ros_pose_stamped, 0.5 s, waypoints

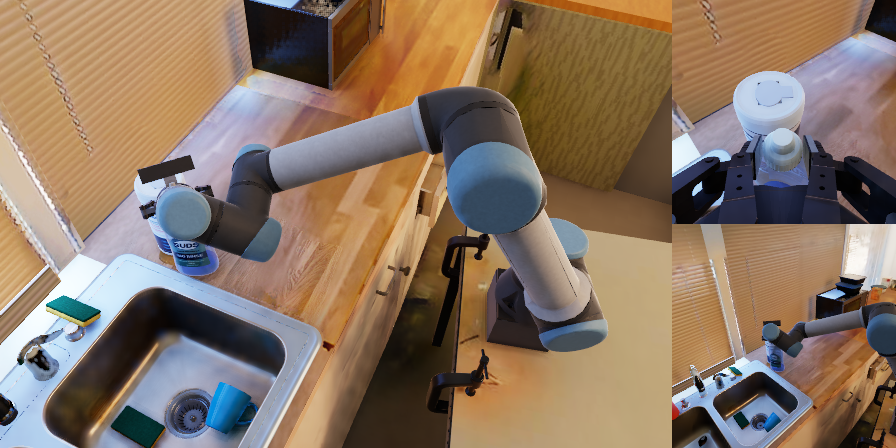R 755 86 506, 45 -64 -62, -81 -58 1, 35. Camera 303 741 1268, 13 -64 -75, -98 -19 0
pose: {position: {x: 0.7549, y: 0.0861, z: 0.5059}, orientation: {x: 0.803, y: -0.409, z: 0.385, w: 0.201}}
gripper: {position: 0.0353}

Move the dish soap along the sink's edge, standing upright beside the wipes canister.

pose: {position: {x: 0.7290, y: 0.0732, z: 0.4993}, orientation: {x: 0.786, y: -0.436, z: 0.381, w: 0.217}}
gripper: {position: 0.0002}
